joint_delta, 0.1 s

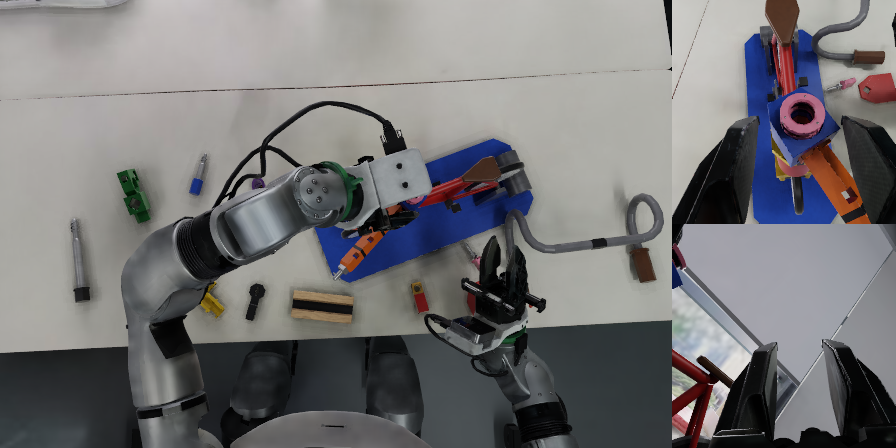R joints 9 -43 11 -5 -33 -30 -59, 249 -195 200, 72 15 67, -44 -65 62, 23. L joints -98 32 -47 9 -73 73 -19, 309 -77 215, 18 -68 -71, -96 -27 1, 44. Camera 176 -7 862, 15 2 -99, 3 -100 -1

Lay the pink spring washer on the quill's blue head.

R500500500500500500500501 L483565507467503514451501
